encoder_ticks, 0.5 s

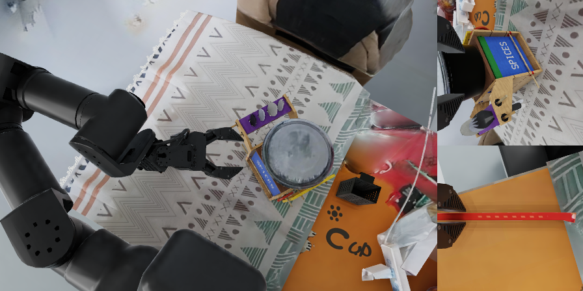R joints -59 -148 125 -159 12 24 39, 22 -400 42, 1 1 -100, 96 -29 0, 15. L joints -86 67 -67 -151 -62 -54 -38, 318 54 250, 44 -61 -66, 87 46 16, 60. Camera 164 18 1035, 19 11 -98, 49 -87 0
1378,362,3469,244,2185,2318,2488,15,1069,2812,1284,331,1340,1434,1618,60

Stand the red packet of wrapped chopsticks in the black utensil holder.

1413,294,3403,219,2152,2269,2505,0,1069,2812,1284,331,1340,1434,1618,60
